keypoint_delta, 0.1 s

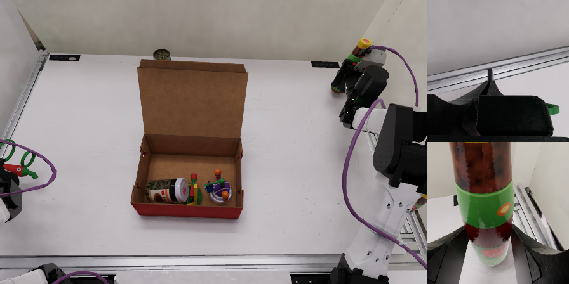R 465 613 633, 24 11 97, 97 0 -24, 51. L -550 598 265, -88 30 37, 29 -27 92, 5. Camera 702, 3 86 51, 100 -4 0

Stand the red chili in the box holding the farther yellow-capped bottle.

R501477504540478491461478511 L500501500499502496501499505
